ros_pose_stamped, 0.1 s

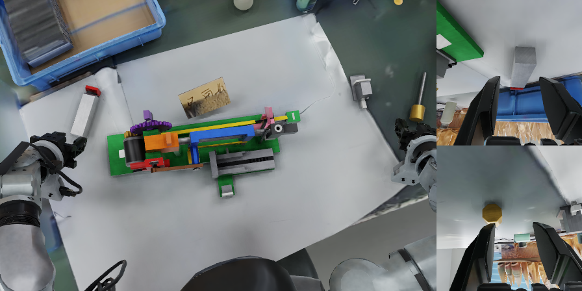R 217 -417 41, 62 -30 -73, 50 86 8, 38. L 384 231 57, 46 -27 -85, 49 87 -2, 39. Camera 155 4 824, 17 -5 -98, -30 -95 0
right_pose: {position: {x: 0.2174, y: -0.4165, z: 0.0411}, orientation: {x: 0.256, y: 0.893, z: -0.061, w: 0.364}}
right_gripper: {position: 0.0376}
left_pose: {position: {x: 0.3844, y: 0.2305, z: 0.0574}, orientation: {x: 0.241, y: 0.930, z: -0.077, w: 0.265}}
left_gripper: {position: 0.0395}

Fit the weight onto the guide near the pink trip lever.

right_pose: {position: {x: 0.2083, y: -0.4342, z: 0.0403}, orientation: {x: 0.263, y: 0.891, z: -0.091, w: 0.357}}
right_gripper: {position: 0.0380}
left_pose: {position: {x: 0.3856, y: 0.2364, z: 0.0554}, orientation: {x: 0.253, y: 0.928, z: -0.070, w: 0.266}}
left_gripper: {position: 0.0398}
